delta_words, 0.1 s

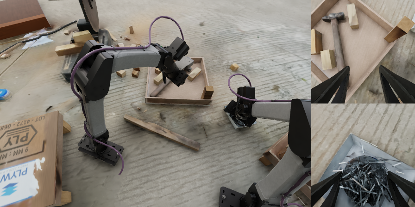R 441 672 397, 39 83 40, 72 0 -70, 85. L 116 537 518, 41 85 34, 64 0 -77, 55. Camera 701, 0 82 57, 100 -1 0

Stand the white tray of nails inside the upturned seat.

R left 24 up 14 near 16 ccw 1 close 41 L tipaway 0 open 1
